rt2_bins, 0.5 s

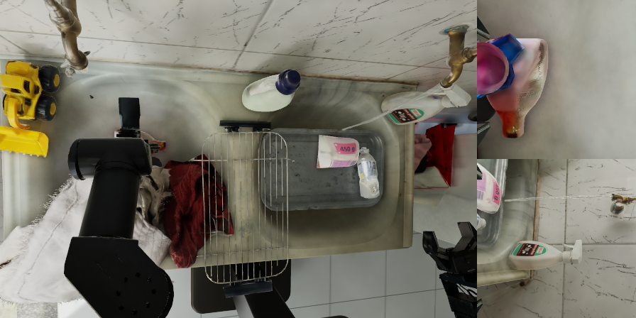R 269 -334 180, 96 15 -25, 15 -99 -2, 107. L 458 467 -97, 7 11 -99, 3 -99 -11, 83. Camera 444 324 717, -2 -21 -98, 0 -98 21

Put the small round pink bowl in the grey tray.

0 128 128 128 128 128 128 0 128 130 125 130 128 129 54
